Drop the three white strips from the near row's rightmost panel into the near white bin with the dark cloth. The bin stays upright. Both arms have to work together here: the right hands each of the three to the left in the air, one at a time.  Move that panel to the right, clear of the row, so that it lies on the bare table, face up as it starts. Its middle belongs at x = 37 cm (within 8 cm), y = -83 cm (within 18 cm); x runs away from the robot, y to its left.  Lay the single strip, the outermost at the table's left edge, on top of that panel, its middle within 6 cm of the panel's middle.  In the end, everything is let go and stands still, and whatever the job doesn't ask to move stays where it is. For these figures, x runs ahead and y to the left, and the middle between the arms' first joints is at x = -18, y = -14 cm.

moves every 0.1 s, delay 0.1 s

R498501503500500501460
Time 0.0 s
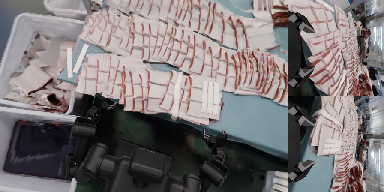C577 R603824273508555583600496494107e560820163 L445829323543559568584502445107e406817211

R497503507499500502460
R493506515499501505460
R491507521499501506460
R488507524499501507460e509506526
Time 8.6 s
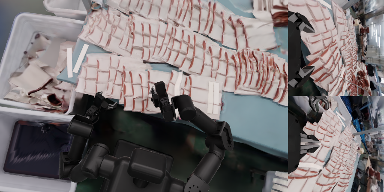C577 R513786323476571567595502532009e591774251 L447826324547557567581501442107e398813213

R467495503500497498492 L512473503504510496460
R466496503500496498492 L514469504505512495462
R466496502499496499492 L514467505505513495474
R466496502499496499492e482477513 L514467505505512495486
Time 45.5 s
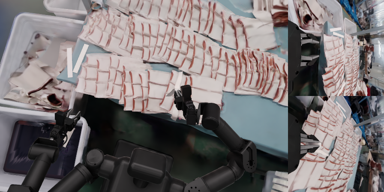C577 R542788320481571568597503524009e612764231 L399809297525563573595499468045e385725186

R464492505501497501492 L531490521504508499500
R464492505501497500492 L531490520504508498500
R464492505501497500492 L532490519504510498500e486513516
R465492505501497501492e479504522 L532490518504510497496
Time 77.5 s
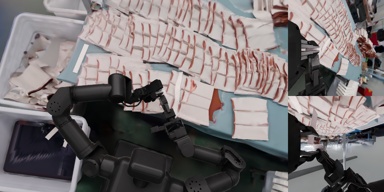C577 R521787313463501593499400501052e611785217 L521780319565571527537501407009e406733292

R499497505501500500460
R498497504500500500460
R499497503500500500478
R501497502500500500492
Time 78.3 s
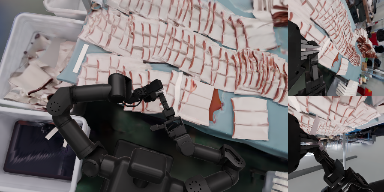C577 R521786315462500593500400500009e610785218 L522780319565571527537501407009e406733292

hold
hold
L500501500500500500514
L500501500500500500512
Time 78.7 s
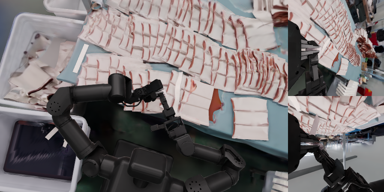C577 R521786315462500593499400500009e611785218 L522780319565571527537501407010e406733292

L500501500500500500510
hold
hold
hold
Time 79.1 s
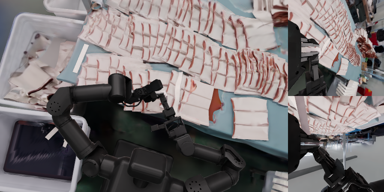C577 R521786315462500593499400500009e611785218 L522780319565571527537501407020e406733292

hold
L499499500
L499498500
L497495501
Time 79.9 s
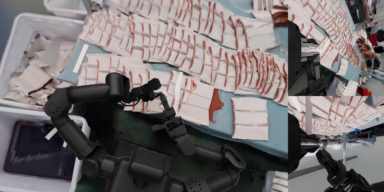C577 R522786315463500593499400500009e611785217 L519778319565571527538501407020e404732291

R515501492 L477489501501495498530
R520501491499503501492 L472492501501494498520
R525501490498504501492 L469495500501493498505
R529502489498505501492 L467498499501492497500
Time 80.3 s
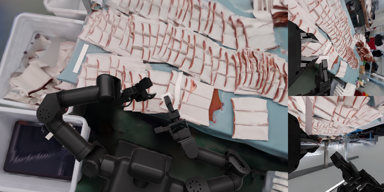C577 R529786311466501594500400501009e615782210 L508774320565569533545501411049e394735284

R532501490498506501492 L466501498501492497500
R533502491497506501492 L469501499501493498500
R535502492497507501492 L472501499501494498500
R534502493498507501492e506489474 L477501498501495498500
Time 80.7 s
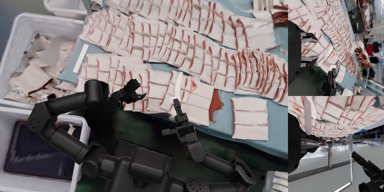C577 R541787308473504596501400505009e618777201 L496774320563566540553500415049e384740276

R534502493498507501492e505489475 L481501499501495499500
R534503492497507501492 L487500500501497499500
R534502492497508501492 L491499499
R534502493497508501492 L496499499
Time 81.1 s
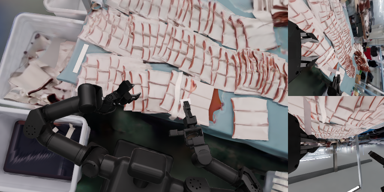C577 R557789304484508598504400509009e621770190 L488775320562565545559500419049e379744269

R534502493497507501492
R534501493498507501492
R534501493498507501492
R534501493497507501492
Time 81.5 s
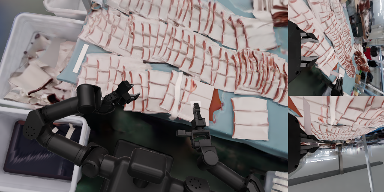C577 R571790302495512599507401513009e622762182 L487775320562565545559500419049e378745269

R535501493497507500492
R535500494498507500492
R536500494498508501492
R536500494498508501492
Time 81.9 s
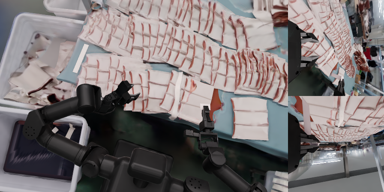C577 R585792298505517598511402517009e621753175 L487775320562564545559500419049e378745269

R535499494498507500492
R535500494498507500492
R536500494498508501492
R536500494498508501492
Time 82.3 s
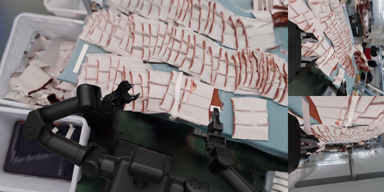C577 R598792296514521597513403519009e620747171 L487775320562564545559500419049e378745269

R536500494498507501492e496483493
R536501493497507501492e496484494
R536503493497508500492
R535503493497508501492
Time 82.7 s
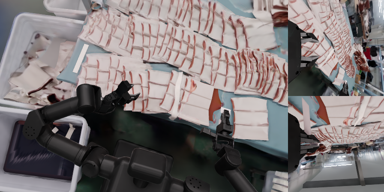C577 R614793293525526593518404522009e618741167 L487775320562564545559500419049e378745269

R535501493498507501492
R536500493498507501492
R536502493497508501492
R536501493497508501492
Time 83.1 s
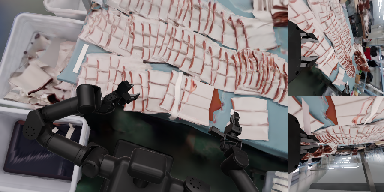C577 R628795290534530589522405524009e617739165 L487775320562564545559500419049e378745269

R536501493498508501492
R536500493498508501492
R535501493497507501492
R536500494498507500492
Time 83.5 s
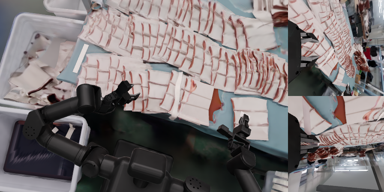C577 R643796286543535583527407525009e617738165 L487775320562564545559500419049e378745269

R536500494498508501492
R535501494498508501492
R535500494498507501492e501498505
R535501493497507501492e502499505
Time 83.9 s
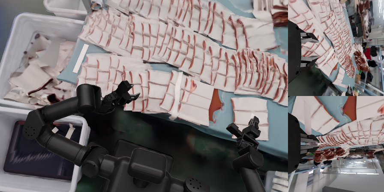C577 R657797283551539577530408526009e617739165 L487775320562564545559500419049e378745269

R535503492497507501492
R534504493498508501492
R534505493498508502492
R534506492498507502492
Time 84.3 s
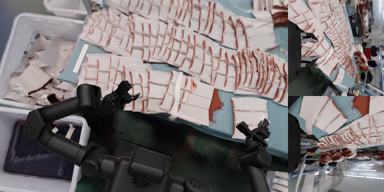C577 R671798280558543569535410526009e618740167 L487775320562564545559500419049e378745269

R534506491498507501492
R533508491499506501492
R532509490499506502492
R533510489499507502492
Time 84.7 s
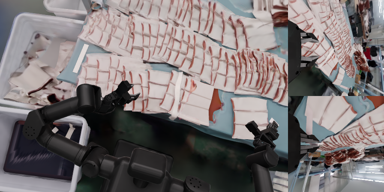C577 R685801276564546562539411525009e619743170 L487775320562564545559500419049e378745269

R529510491499506502492
R518506494499503501492
R515504495500503501492
R515505496500503501492
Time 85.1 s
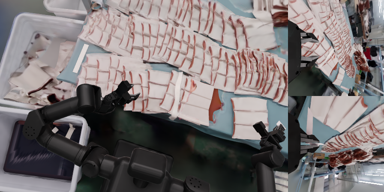C577 R695804273567548557542413524009e620745172 L487775320562564545559500419049e378745269

R514505496500503501492
R509503498
R507503499500501501492
R507503499
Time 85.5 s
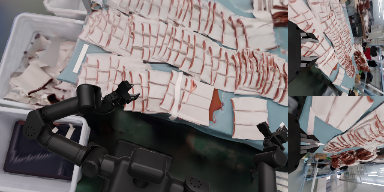C577 R700806271568549554544413522009e621747173 L487775320562564545559500419049e378745269

R507502499500501500492
R506502498
R504503499500501501492
R504503499
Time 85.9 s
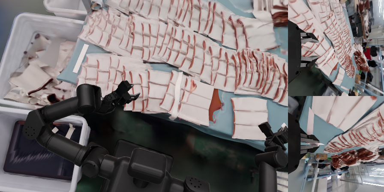C577 R703806270569549553545413522009e621749174 L487775320562564545559500419049e378745269

R505502499500501500492
R505501499
R502501500
hold
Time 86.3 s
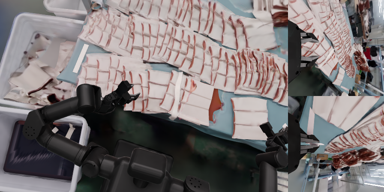C577 R705807269570549552545414521009e621749174 L487775320562564545559500419049e378745269

hold
hold
hold
hold
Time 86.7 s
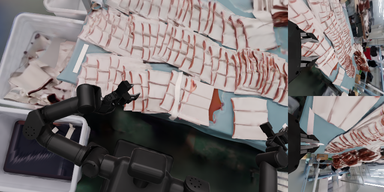C577 R705807270569550552545414521009e621749175 L487775320562564545559500419049e378745269

R496504503
R492509506
R485517512
R481522514
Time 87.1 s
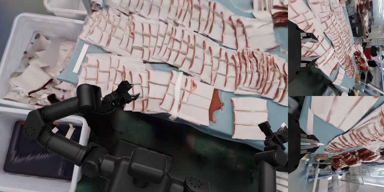C577 R703809271570549552545413521009e621751176 L487775320562564545559500419049e378745269

R478524517
R479522517
R478520519
R478518520
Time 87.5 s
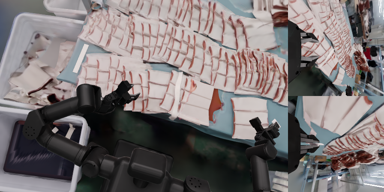C577 R695818278570549552545413521009e622757180 L487775320562564545559500419049e378745269

R478516522
R478514523
R478514523
R478516522
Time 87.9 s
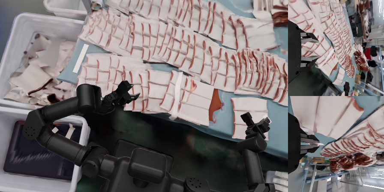C577 R687825286570550552546414521009e622764186 L487775320562564545559500419049e378745269

R478517521
R478517520
R480517520
R480518519
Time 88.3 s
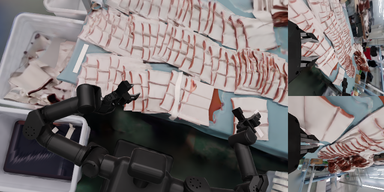C577 R678832295569550552546414521009e620772193 L487775320562564545559500419049e378745269

R480519519e491524518
R481519518e490524517
R488515509
R490512507
